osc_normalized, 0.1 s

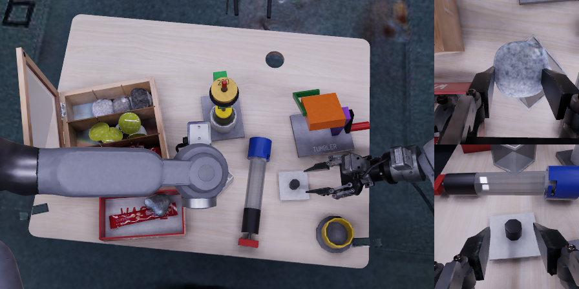R 428 -194 65, -10 81 -57, 99 13 1, 47. L 426 49 100, 26 3 -97, 13 -99 0, 44. Camera 169 -5 1165, 29 3 -96, 9 -100 0

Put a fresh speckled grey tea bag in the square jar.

[-0.009, 0.004, -0.004, -0.001, 0.000, 0.005, -0.04, -0.011, -0.013, -0.009, -0.004, 0.000, -0.003, 1.00]
